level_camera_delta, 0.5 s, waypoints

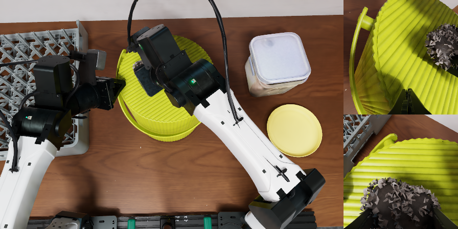R -57 584 316, -40 76 52, 80 0 60, 44. L -127 604 284, 60 57 56, 79 -52 -32, 0. Camera 885, 0 95 32, 100 0 0

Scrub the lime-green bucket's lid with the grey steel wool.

R489508501502500501493 L499504500497499500500
